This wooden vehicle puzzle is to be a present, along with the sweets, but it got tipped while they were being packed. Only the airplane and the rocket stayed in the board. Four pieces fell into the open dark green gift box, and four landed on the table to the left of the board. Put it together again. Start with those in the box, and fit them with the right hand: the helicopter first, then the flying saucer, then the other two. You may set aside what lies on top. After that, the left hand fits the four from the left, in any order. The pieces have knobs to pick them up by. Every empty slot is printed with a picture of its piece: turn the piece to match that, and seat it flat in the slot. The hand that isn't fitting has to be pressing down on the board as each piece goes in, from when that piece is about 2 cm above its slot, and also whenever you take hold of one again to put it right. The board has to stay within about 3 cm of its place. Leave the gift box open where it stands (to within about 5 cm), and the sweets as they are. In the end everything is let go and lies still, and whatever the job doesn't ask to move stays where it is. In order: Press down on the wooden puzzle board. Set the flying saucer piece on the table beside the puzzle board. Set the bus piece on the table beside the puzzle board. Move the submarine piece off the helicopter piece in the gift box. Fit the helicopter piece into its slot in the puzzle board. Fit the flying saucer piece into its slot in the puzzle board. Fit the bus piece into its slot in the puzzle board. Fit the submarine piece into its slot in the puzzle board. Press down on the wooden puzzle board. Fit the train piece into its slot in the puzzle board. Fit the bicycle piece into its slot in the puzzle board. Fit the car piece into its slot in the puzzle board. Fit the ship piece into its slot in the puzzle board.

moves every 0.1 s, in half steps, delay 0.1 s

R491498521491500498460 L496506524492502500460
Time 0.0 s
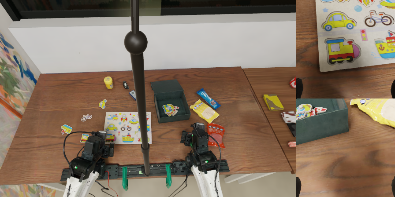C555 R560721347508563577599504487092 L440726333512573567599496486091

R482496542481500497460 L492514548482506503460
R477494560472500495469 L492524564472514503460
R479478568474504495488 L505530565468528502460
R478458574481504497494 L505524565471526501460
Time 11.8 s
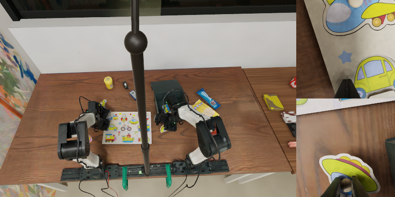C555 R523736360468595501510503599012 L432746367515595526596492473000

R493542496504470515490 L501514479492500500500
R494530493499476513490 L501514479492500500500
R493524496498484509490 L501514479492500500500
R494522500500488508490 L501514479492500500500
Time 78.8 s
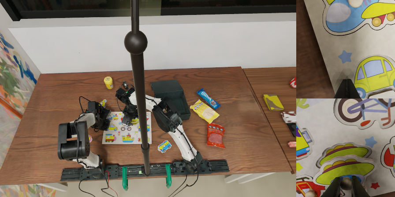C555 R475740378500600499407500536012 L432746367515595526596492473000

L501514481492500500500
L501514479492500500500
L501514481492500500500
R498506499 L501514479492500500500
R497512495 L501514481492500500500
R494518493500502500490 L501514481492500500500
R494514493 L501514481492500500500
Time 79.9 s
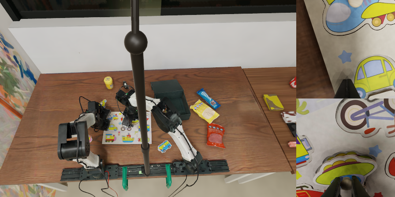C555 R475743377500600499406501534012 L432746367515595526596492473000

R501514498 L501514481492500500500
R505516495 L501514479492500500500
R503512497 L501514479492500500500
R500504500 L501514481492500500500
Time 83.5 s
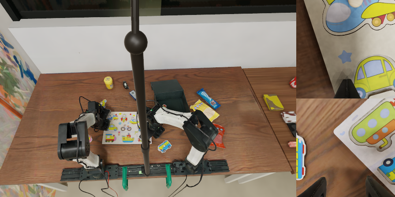C555 R508736348500600499426501567040 L432746367515595526596492473000

R560486455503524505500 L501514479492500500500
R552502461505526505500 L501514481492500500500
R544516470503526505500 L501514479492500500500
R534524479503526503500 L501514481492500500500
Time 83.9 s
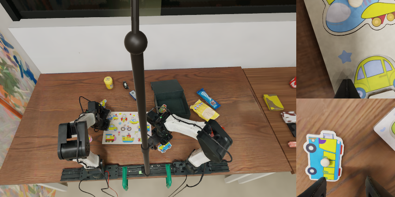C555 R517737340499600500433499574040 L432746367515595526596492473000

R527520485503522503500 L501514481492500500500
R515506496505516505500 L501514479492500500500
R509506502503512503500 L501514481492500500500
R502508508503510503500 L501514481492500500500
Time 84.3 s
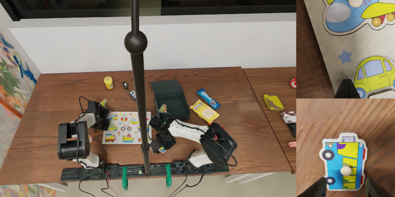C555 R522741336499600500440500580040 L432746367515595526596492473000

R503512505502510499500 L501514481492500500500
R505514503499508498500 L501514481492500500500
R507514502499508498500 L501514481492500500500
R505510503 L501514481492500500500
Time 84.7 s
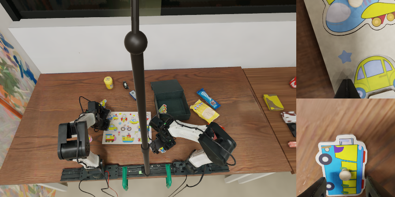C555 R522744336499600500443499582040 L432746367515595526596492473000

R502508501500502500500 L501514479492500500500
R498510501 L501514481492500500500
R498506501 L501514481492500500500
L501514481492500500500
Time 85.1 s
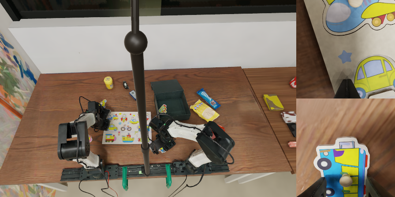C555 R522746336499600500443500582040 L432746367515595526596492473000

L501514481492500500500
L501514481492500500500
L501514479492500500500
L501514481492500500500
L501514481492500500500
L501514481492500500500
L501514481492500500500
L501514479492500500500
L501514481492500500500
L501514481492500500500
L501514481492500500500
R499498502502498499460 L501514481492500500500
R499498502502498499460 L501514481492500500500
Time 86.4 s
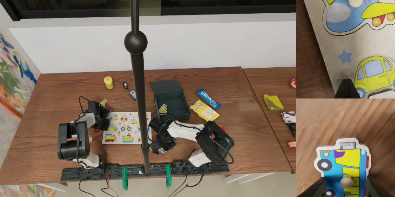C555 R522746336500600500444500583028 L432746367515595526596492473000

R499498502502498499484 L501514481492500500500
R499498502500498500489 L501514479492500500500
R498498501500498500489 L501514481492500500500
R498498501501500502489 L501514481492500500500
R489460511503510505490 L501514481492500500500
R478422520508518508490 L501514481492500500500
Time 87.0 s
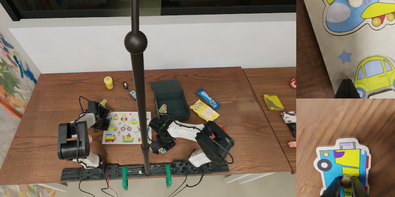C555 R522745336500600499444500583012 L432746367515595526596492473000

R451416542508532508490 L501514481492500500500
R431432560506542507490 L501514481492500500500
R443462548499538502490 L501514481492500500500
R447484543496534499490 L501514481492500500500
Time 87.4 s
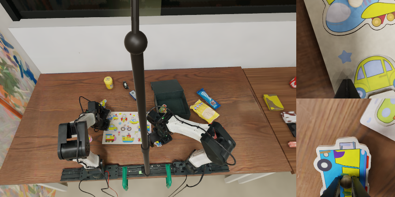C555 R515734342496600503456496590012 L432746367515595526596492473000

R442492546496534499490 L501514481492500500500
R430494556498534501490 L501514479492500500500
R445496544498528501490 L501514481492500500500
R447496543498528501490 L501514481492500500500
